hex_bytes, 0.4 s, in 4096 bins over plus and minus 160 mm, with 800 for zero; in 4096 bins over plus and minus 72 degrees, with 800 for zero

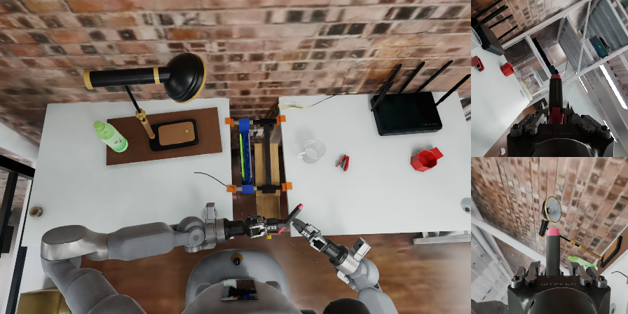R 186 931 86, -79 -28 54, 3 87 49, 47. L 150 933 83, 99 -7 10, -1 -86 -50, 24. Camera 1148, 0 95 31, 100 0 0

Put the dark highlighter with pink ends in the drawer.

8067FF87F800800800922800800800800800800FFF
